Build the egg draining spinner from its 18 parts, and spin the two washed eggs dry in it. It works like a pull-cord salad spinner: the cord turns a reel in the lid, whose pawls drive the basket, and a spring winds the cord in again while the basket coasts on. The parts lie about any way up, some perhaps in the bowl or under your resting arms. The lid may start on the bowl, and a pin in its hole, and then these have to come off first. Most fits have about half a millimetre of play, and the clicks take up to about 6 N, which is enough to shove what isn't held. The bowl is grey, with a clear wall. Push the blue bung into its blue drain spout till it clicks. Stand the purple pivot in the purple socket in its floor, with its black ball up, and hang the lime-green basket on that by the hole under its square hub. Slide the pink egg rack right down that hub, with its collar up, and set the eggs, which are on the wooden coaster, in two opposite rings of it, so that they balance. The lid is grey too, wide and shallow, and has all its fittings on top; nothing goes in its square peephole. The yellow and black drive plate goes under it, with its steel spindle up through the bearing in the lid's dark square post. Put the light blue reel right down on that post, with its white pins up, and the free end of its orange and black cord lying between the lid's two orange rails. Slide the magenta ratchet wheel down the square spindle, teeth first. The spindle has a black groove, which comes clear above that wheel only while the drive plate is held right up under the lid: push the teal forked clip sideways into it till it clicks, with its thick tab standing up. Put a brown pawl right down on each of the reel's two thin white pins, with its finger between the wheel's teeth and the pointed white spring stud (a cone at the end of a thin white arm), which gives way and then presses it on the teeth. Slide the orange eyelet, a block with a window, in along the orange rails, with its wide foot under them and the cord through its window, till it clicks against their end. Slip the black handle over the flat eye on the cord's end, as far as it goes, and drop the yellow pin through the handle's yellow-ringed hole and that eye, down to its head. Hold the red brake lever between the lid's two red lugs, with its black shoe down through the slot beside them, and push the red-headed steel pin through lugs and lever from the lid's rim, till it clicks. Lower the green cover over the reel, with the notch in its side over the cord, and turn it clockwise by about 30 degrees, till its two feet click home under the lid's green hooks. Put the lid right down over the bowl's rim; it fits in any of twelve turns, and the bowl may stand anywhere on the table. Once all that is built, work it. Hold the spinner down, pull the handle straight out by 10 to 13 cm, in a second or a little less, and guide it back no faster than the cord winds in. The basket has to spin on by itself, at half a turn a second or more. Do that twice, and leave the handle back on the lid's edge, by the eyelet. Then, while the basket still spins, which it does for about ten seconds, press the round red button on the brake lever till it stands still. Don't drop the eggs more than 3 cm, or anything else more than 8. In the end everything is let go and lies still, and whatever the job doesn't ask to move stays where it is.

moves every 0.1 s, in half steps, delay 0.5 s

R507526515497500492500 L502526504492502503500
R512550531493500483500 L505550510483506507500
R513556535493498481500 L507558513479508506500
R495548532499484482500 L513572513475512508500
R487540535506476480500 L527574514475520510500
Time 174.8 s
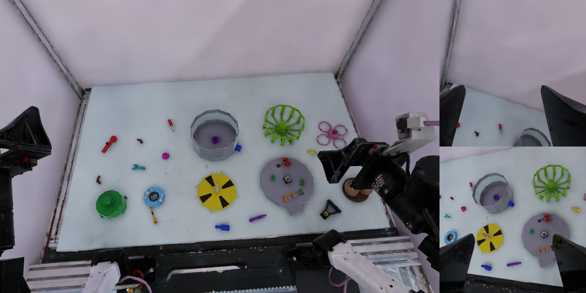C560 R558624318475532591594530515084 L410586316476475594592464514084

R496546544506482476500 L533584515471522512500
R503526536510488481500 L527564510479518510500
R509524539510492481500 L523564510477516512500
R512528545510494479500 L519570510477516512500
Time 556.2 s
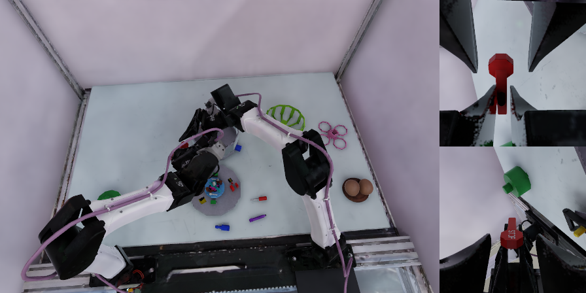C560 R466690362416553489554580474046 L463691357483541590552581473011

R500496502
R500496502
R500496502
hold
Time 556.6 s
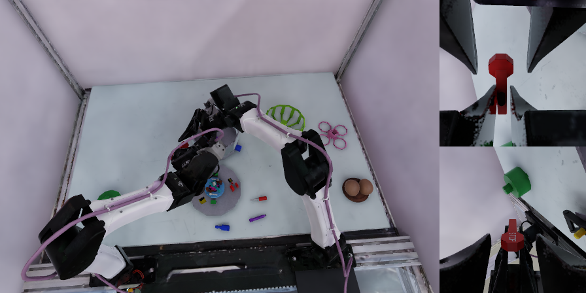C560 R466690362416553490553581474046 L463691357483541590552581473011

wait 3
R502502498498500500464
R502502498498500500464
R502502498498500500474
R502500498500500500489
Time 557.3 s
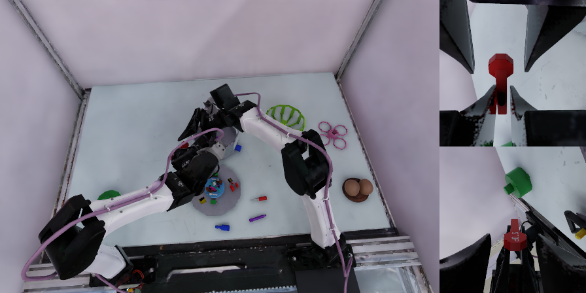C560 R465689362415552490553581475046 L463691357483541590552581473011

R502500498500500502489
R502500500500500502489
L500502498498500500524
L500502498498500498524
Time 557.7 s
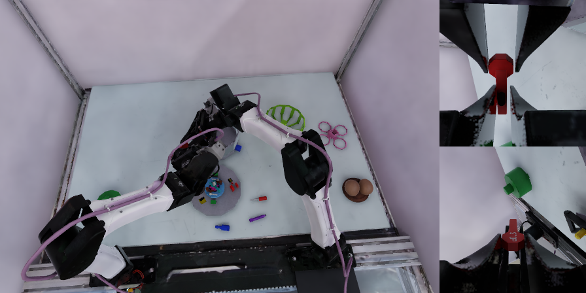C560 R465690362416553490553581475023 L463691357482540590552581474011

L500502500498500498522
hold
R502502496
R502500496 L498496500
R502498498 L498496502
R502496498 L498494502
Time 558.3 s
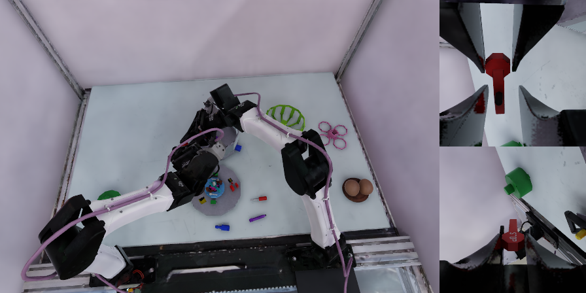C560 R465689362415552490553581475023 L463691357483541589551581472032

R502494498 L498494502
R502496498 L498496502
R500494498 L496498500
R500494498 L496498500
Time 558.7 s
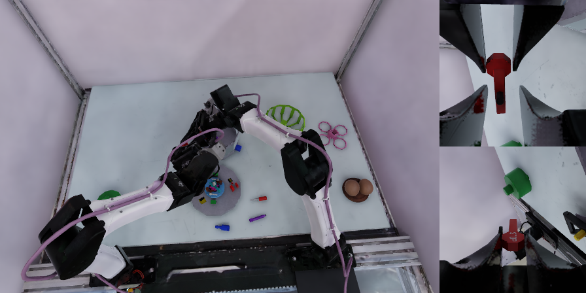C560 R465690362415552490553581475023 L463692357483542589551581472033

R500494500 L496498500
R500494500 L496498500
R500496500 L496498500
R500496500
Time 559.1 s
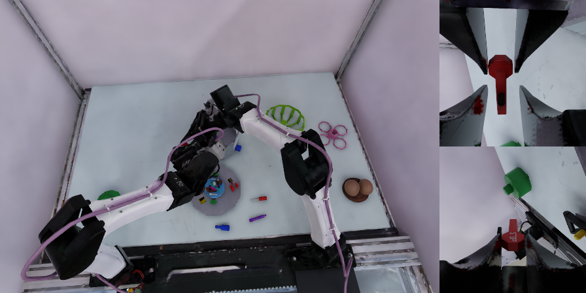C560 R465690362415552490553581474023 L463691357483542589552581472033

R500496500
R500496500
R500496500
R500496500
R502496500
R500496500
R500496500
hold
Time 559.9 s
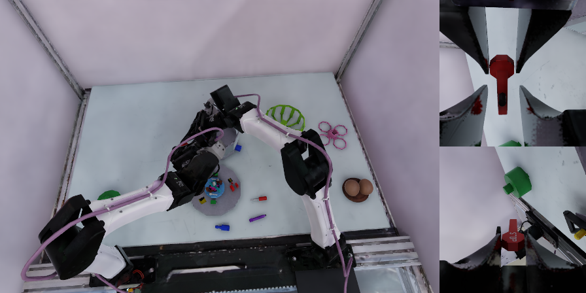C560 R465690362415552490553581474023 L463691357483541589552581473033

hold
R500496500
hold
L501496490
L504492480
L507482458
L513472439
L517468433498506494500
L515472439495510490500
L507480458489516481500
L504490472484522473500
L512500479479532466500
L516514481475538466500
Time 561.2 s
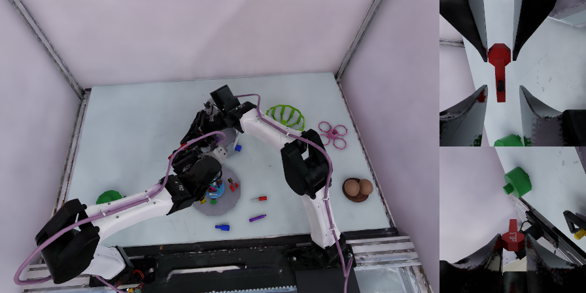C560 R465690362415552490553581474023 L464689352484542589552581472033

L520522482473542468500
L528526478473548468500
R518500499508496501490 L534524477473550468500
R536498499514492501490 L536522475473552466500
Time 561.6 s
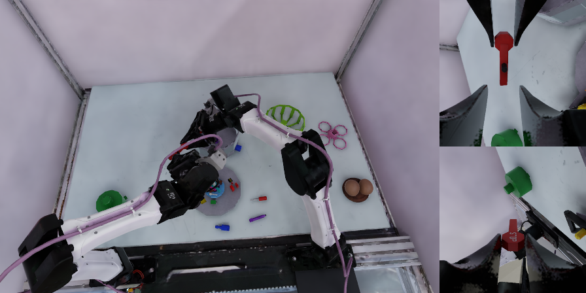C560 R465690362415552490553581475023 L466683346494544590558575467033

R561498491528484504490 L540516473475554466500
R580498484536478505490 L542518471475556466500
R588500477542472505490 L543518467475556464500
R585500471546468506490 L545514466475558464500
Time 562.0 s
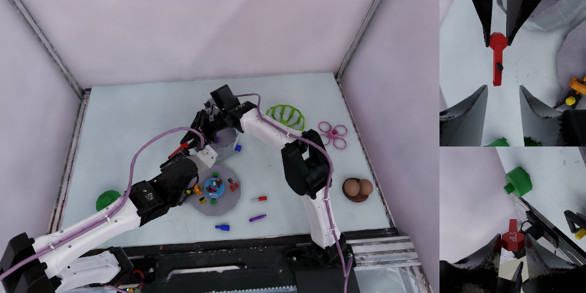C560 R465690362415552490553581475023 L465683345514551585565560453033

R567504465546466508490 L541514469482546472500
R553510462544464506490 L540510471487538481500
R541512465544464506490 L534510475493528489500
R535514469544464506490 L530506480496522494500
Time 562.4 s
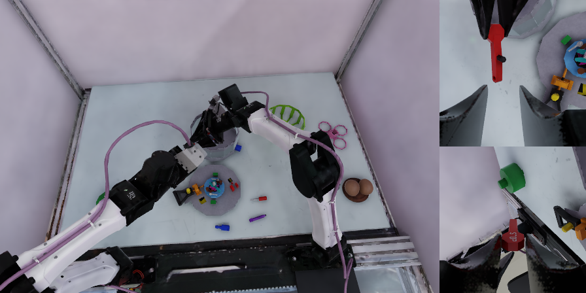C560 R473688361415551491552584487023 L466683343536555575565543437033

R535514469542464505490 L524506480493528485500
R535512469542466505490 L524504478488536477500
R535510469542466505490 L524502476484542469500
R535510467542466505490 L526496476483544463500
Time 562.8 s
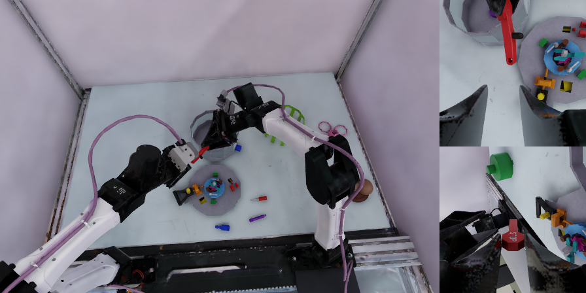C560 R483686357414550492548586514023 L468684342553555565560530426033

R533510467544466508490 L537498469481550460500
R533510465542466507490 L539500467481552458500
R533512465542466505490 L539498469481554456500
R533510467542466505490 L539494469484554455500
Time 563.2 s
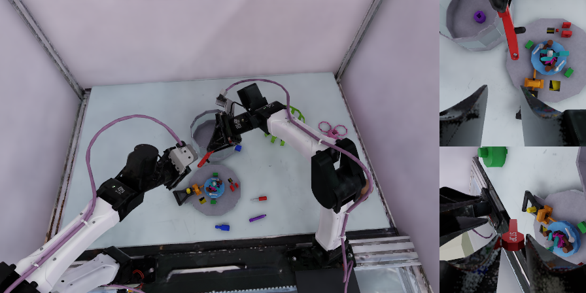C560 R487685354413549489542582539023 L469685340561554558555523420033

R531510466542466505490 L537492469484554455500
R531512466540466505490 L537488469486554455500
R525514464540464505490 L543488467491544463500
R517514461540464505490 L549484470496536472500
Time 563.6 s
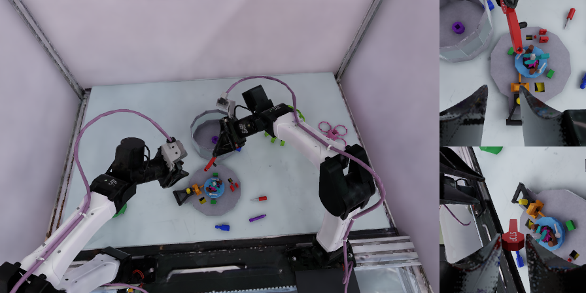C560 R491684350413548488531572562023 L470685339577548543546506411033

R509516459538464505490 L552482478502526480500
R501514458538466505490 L554492480501520484500
R491512459536466505490 L547502486497514490500
R481514458530468504490 L539508489497510492500
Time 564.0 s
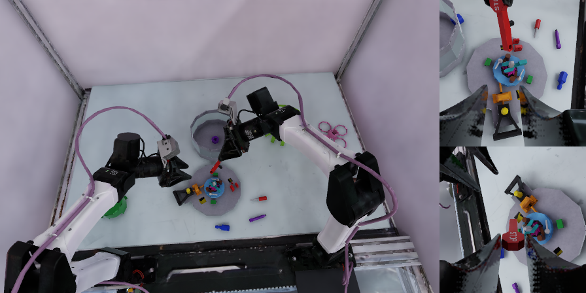C560 R495682346413548487519556581023 L473687337590536523529488405033

R479516464526474504490 L533506493496506494500
R486520475516480501490 L525506494496504496500
R486520481514484499490 L516508495496504498500
R483516487516486499490 L510508497
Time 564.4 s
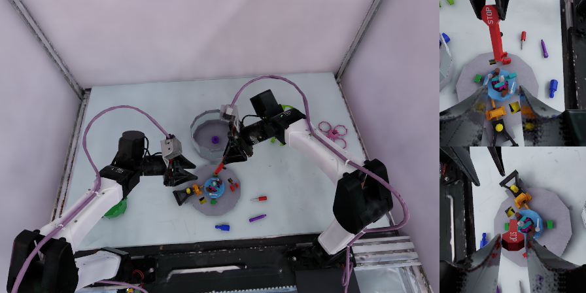C560 R497682343414548486505537593023 L478685335595529515519488403033

R481516484518484499490 L508510497
R479514484520484502490 L508508495
R485518489516488499490 L508508495
R491520493510492497490 L508506495
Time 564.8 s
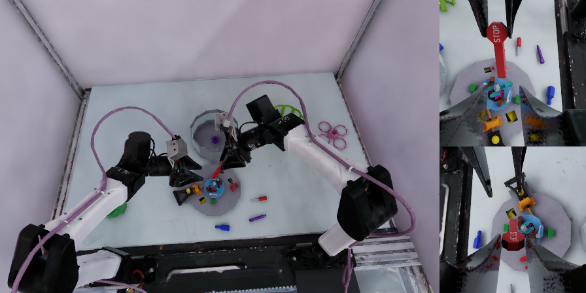C560 R495681339414548482494525597023 L482685335596526513517488402033

R494522498504496496490 L504504494
R496524500 L502502494
R496524500 L500502496
R496524498 L500500496
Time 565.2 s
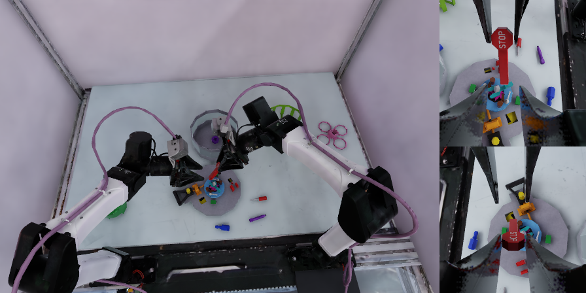C560 R493680337414547480487517598023 L483685335596526513517487402033

R496522498 L500500496
R496518498 L500500496
R498514502 L500500496
R498512502
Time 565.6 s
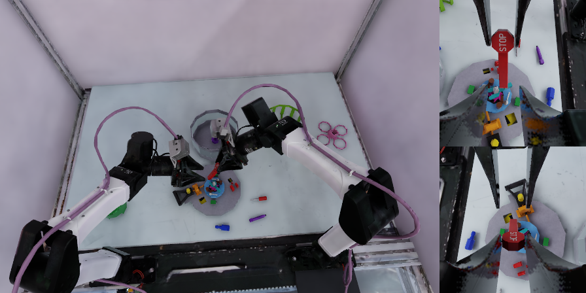C560 R492680337414547480485514598023 L483686335596526512516486402033

R500510502
R500510502
R500508500
R500504500
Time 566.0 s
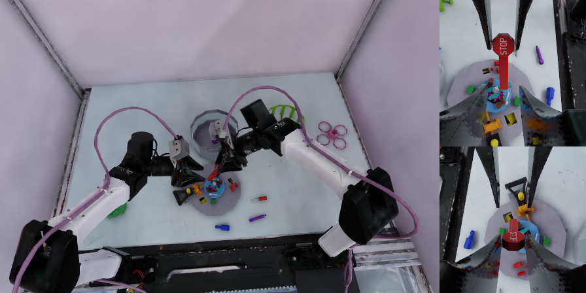C560 R492681336415548480484513598023 L483686335596526512516486402033

hold
hold
hold
L512504505
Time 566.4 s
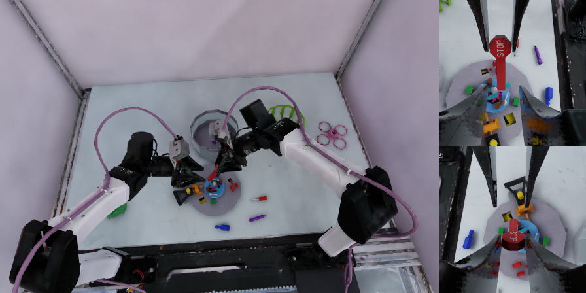C560 R492682336415549480485514598023 L484686334596526511515486402033

L521506508498498498500
L523506508
L523506514
L518502520502492498500
L518500522504492500500
L514500519502492500500
L513500519504492500500
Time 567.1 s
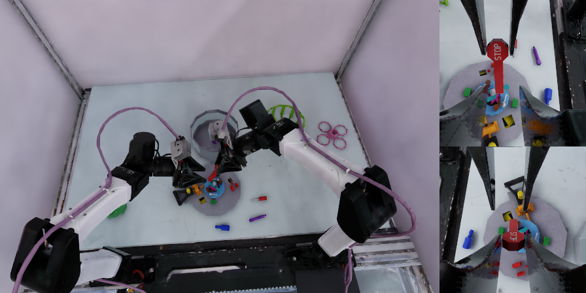C560 R492683336415549479485514598023 L485687334596526509514485402033

L514500519504492500500
L516500519504492500500
L517502517504492502500
L511500519504492502500
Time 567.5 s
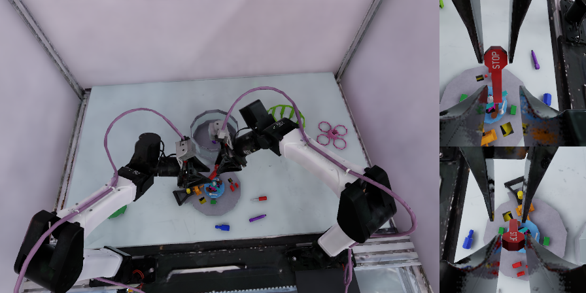C560 R492683336415549479485514598023 L488688334597525508513483402033

L507496519504492502500
L503494518504492500500
L503492518504492500500
L503492518504492500500
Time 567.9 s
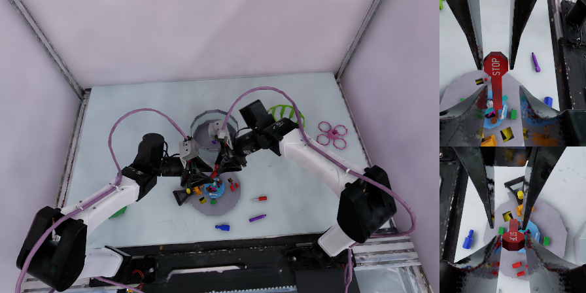C560 R492683336415549479485514598023 L491688334597524508513483402033

L503494516504492500500
L501494514504494500500
L501494512
L501494508
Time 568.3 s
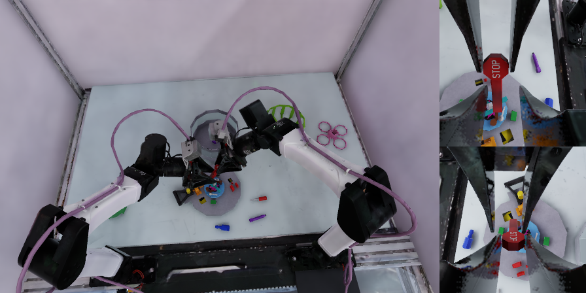C560 R492683336415549479485514598023 L492689335596525509513483402033

L502494506
L502494504
L502494502
hold
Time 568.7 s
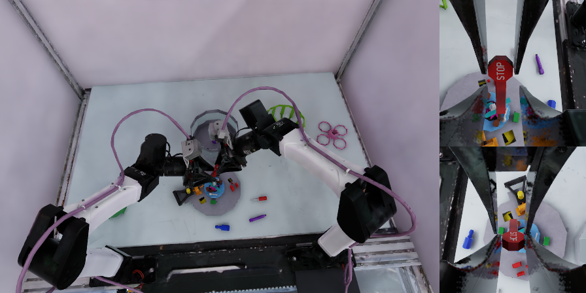C560 R492683336415549479485514598023 L492689336596525511516484403033

hold
hold
L498500498500502500467
L498500498500502500467
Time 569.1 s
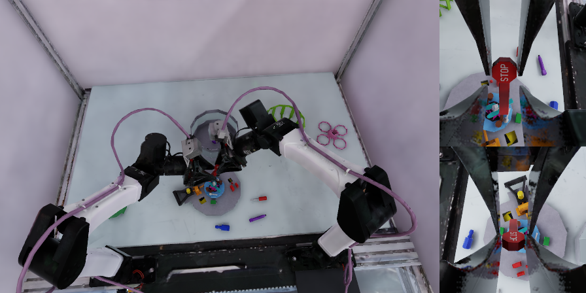C560 R492683336415549479485514598023 L492688337596525513517485403033

L500500498500502500477
L498500500500500500491
L498500500500500500491
L498500500500500500491
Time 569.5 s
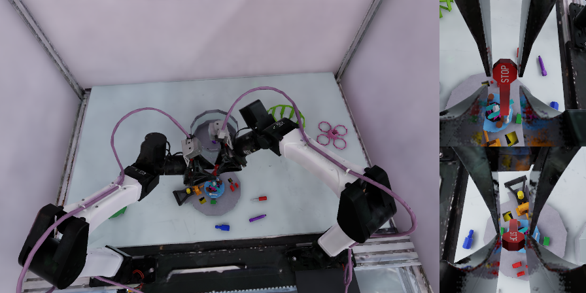C560 R492683336415549479485514598023 L492688337596525513517485403028

R500500498500500500525
R500500498500500500525
R500500498500500500521
hold
hold
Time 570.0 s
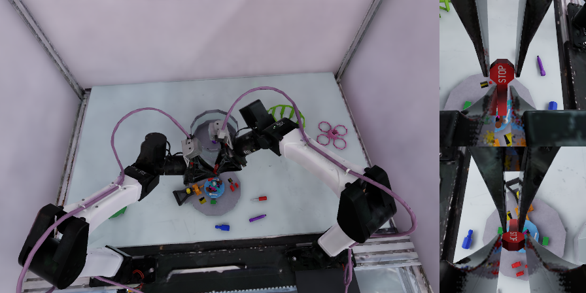C560 R492683337415549480485514598023 L492688336596525512516485403010

hold
R510496503
R519490508
R539480511
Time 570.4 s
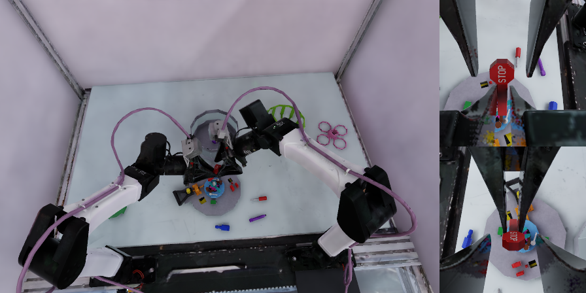C560 R492683337415549480485514598047 L492688336596525512516485403010

R553466516
R569470520506502498500
R575474514510500495500
R573506496515498487495 L500502500496492504491
R569528486518498481495 L500504502492484505491
R566542483522498478500 L500504504487478509491
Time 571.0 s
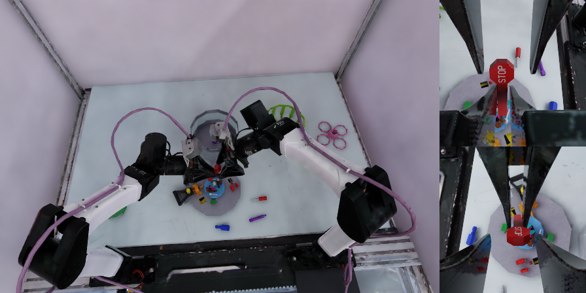C560 R495684336416550478485517597047 L492688336596525512516485403010

R570562484520502472500 L502504502483472511491
R571572490521502470500 L502504500481470511491
R571572496521504470500 L502504502481468511491
R570572500523504470500 L500506506479464512491
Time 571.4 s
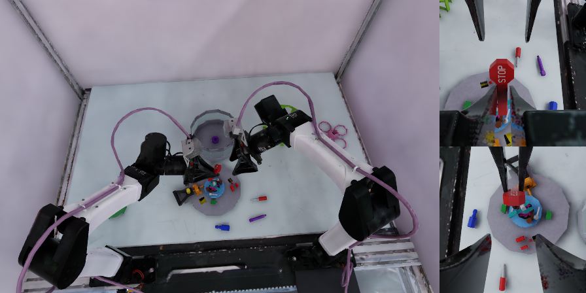C560 R504684338418554480488518598044 L492688337596525513517484403010

R570570504527504470500 L500506506479462512491
R566566507528504470500 L499504508479462512491
R567566511530504470500 L497500510481462511491
R567566515530504470500 L497498512481460511491
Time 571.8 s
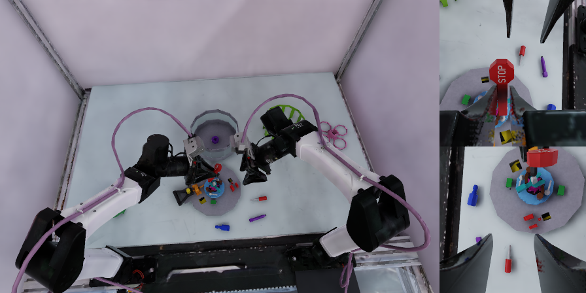C560 R513693332425564481488515598042 L492689337593531521528480406010

R561562517528504472500 L497498510483462511491
R557556519526504474500 L497498510481458513490
R548546522526502478500 L497498512479458512490
R536532523523502484500 L495498510483462511490
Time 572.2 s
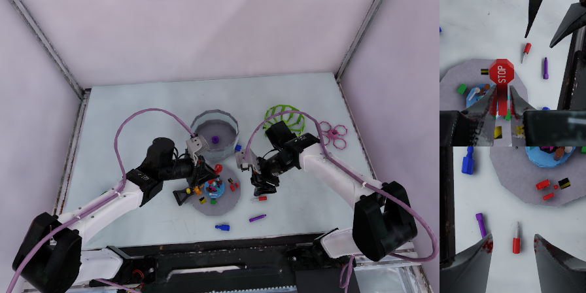C560 R522704328435575484491513599042 L492691337587539530542473413010

R524514526521502490500 L493500511481460511490
R516502529519500493500 L493508509479456514490
R510496527516500495500 L495510510475452516490
R508496523514500497500 L495512510472448518490
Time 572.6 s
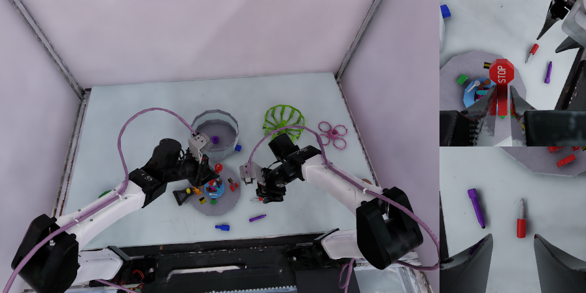C560 R530714325445583489493508599042 L493692338579548539556469424011

R508496523512500497500 L491522509470446520490
R508496521512500499500 L485526509470444522490
R507496519510500499500 L485526507470444522490
R505496512508500499500 L483526507470442522490
